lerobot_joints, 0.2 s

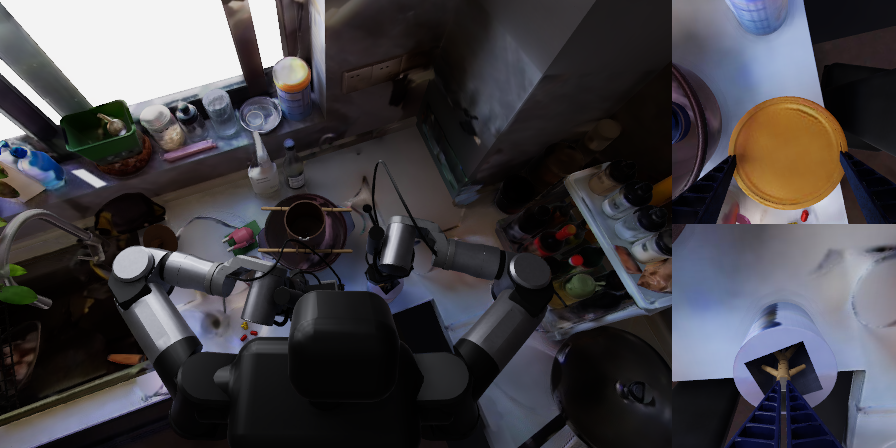R joints -71 -62 64 -122 -82 88 -30, 276 -168 119, -2 -1 -100, 29 -96 0, 7. L joints -70 57 -59 -147 73 81 65, 202 41 167, 6 -34 -94, -99 -17 0, 93. Camera 31 -7 1263, 34 -1 -94, 0 -100 2
{"right_j1.pos": -71.0, "right_j2.pos": -62.1, "right_j3.pos": 64.4, "right_j4.pos": -122.2, "right_j5.pos": -82.4, "right_j6.pos": 88.2, "right_j7.pos": -30.3, "right_grip.pos": 6, "left_j1.pos": -69.9, "left_j2.pos": 57.0, "left_j3.pos": -59.2, "left_j4.pos": -147.0, "left_j5.pos": 72.9, "left_j6.pos": 80.7, "left_j7.pos": 64.7, "left_grip.pos": 90}

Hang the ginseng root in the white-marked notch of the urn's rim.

{"right_j1.pos": -75.8, "right_j2.pos": -64.4, "right_j3.pos": 60.0, "right_j4.pos": -123.9, "right_j5.pos": -89.4, "right_j6.pos": 92.1, "right_j7.pos": -29.3, "right_grip.pos": 0, "left_j1.pos": -69.9, "left_j2.pos": 57.0, "left_j3.pos": -59.2, "left_j4.pos": -147.0, "left_j5.pos": 72.9, "left_j6.pos": 80.7, "left_j7.pos": 64.7, "left_grip.pos": 61}
